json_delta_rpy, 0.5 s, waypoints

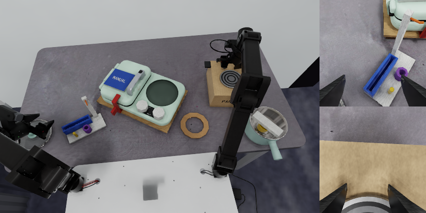R 470 -447 123, 27 -3 -96, -12 -99 0, 51. L 222 387 199, 69 -38 -61, -48 -88 0, 71. Camera -146 -44 865, 50 -3 -87, -9 -100 -1

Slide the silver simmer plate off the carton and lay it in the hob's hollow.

{"right": {"position": {"x": -41.0, "y": 5.0, "z": -9.6}, "rotation": {"roll": 0.6, "pitch": 4.9, "yaw": 0.0}, "grip": 0.59}, "left": {"position": {"x": 0.0, "y": 0.2, "z": 0.0}, "rotation": {"roll": 0.0, "pitch": 0.0, "yaw": 0.1}, "grip": 0.82}}
